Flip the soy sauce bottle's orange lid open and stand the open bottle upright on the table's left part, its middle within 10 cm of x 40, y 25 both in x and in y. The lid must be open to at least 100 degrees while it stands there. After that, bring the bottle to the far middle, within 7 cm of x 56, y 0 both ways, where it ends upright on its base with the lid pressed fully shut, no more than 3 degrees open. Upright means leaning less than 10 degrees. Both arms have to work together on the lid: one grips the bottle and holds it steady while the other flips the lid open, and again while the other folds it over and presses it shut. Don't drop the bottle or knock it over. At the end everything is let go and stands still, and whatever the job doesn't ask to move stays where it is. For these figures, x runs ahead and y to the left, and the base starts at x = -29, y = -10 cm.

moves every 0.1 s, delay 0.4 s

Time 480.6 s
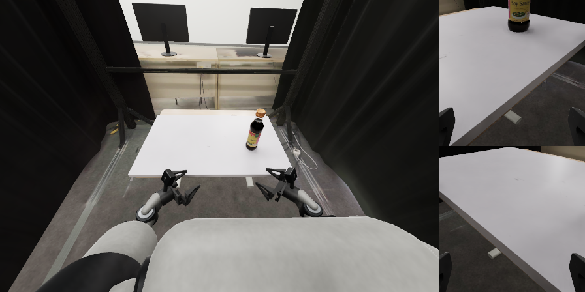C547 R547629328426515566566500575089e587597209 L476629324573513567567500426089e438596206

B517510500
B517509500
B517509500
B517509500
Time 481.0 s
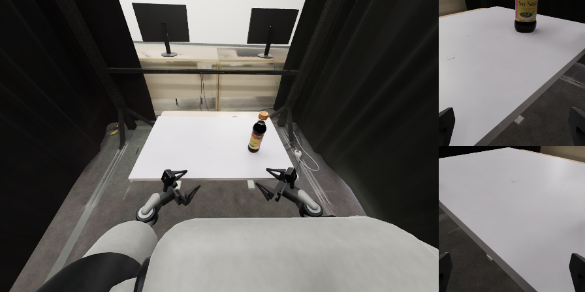C547 R544628329425515565565500576089e586597211 L473628325572513568568500427089e437596205

B518510500
B518510500
B518510500
B517510500
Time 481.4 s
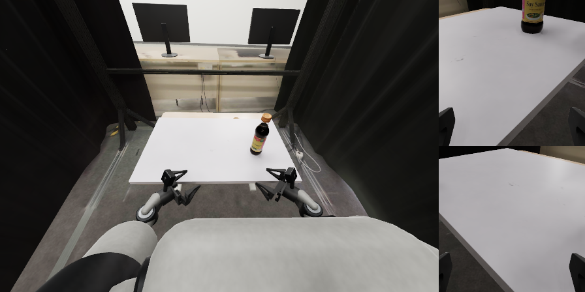C547 R549629329425515565566500576089e590597211 L477629325573513568568500427089e441596206

B517509500
B517509500
B517509500
B517510500
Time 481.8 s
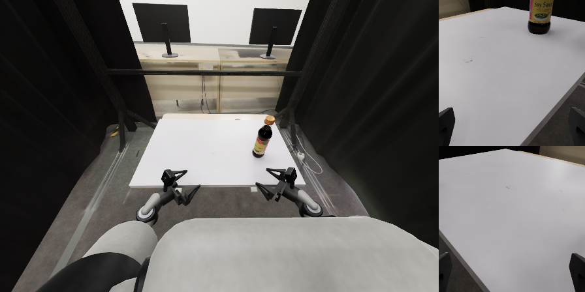C546 R548628329426515566566500575089e588596211 L477628326573513567567500426089e439595207

B517510500
B517510500
B518510500
B513507500
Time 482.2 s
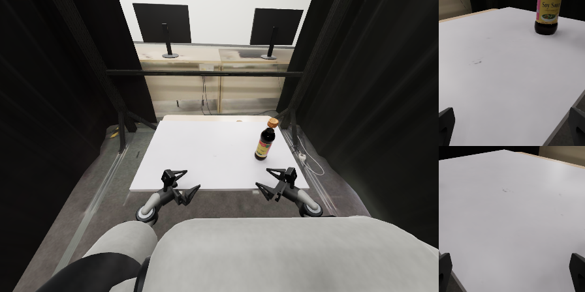C546 R550628328426515565566500575089e591596210 L479628324573513567568500427089e442596205

B509505500
B505503500
hold
hold
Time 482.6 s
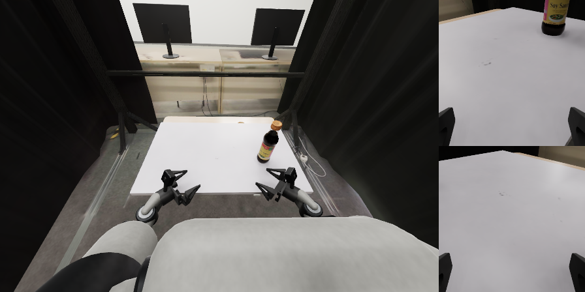C546 R548627333425515564565500576089e590596215 L477627328572513568569500427089e441595209

hold
hold
R505497503 L511492506499503501460
R509495506500502501500 L521485511499506502460
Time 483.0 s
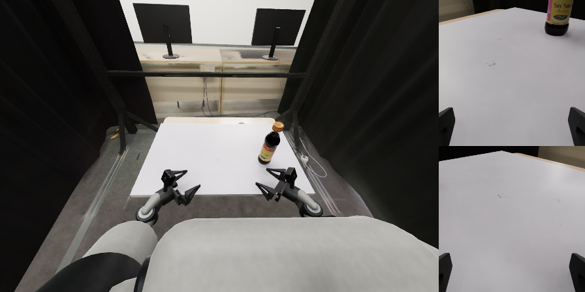C546 R550624327426515565566500575089e590593209 L478624323573513567568500427089e441592205

R515492511 L536472519501510502460
R519490515501503501500 L543468523501511503460
R522490517501503501500 L547465525500512504472e476498548
R520491516501503501500 L545464526501512505487e477496555
R520491516 L545464526501512505500
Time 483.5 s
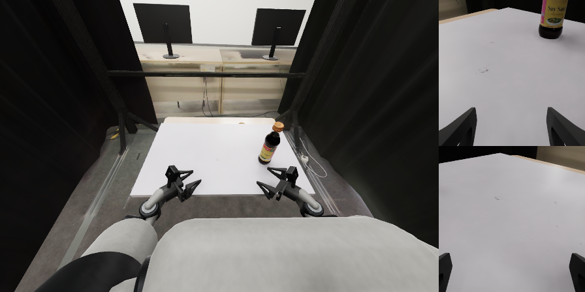C546 R552623329426514566567500574089e591593210 L486620327577515562562498422039e438592211

R521490516501503501500 L545464527501511504500
R522490516501503502500 L544462529502511504500
R521490516501503502500 L544462530502511503500e504492566
R521490516501503501500 L544463529501511503500e509488567
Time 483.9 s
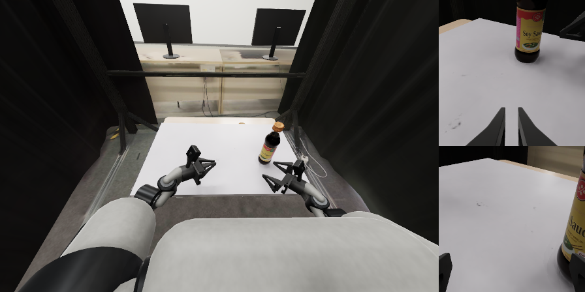C546 R559619335428512569569499572089e592593213 L505608335586520546548497412009e432592229

R521488516501503501500 L545462527501511503500
R519490514501503502500 L541463525502511503500
R518491513501503502500 L539467521502510502500
R513494509 L527477516501506502500
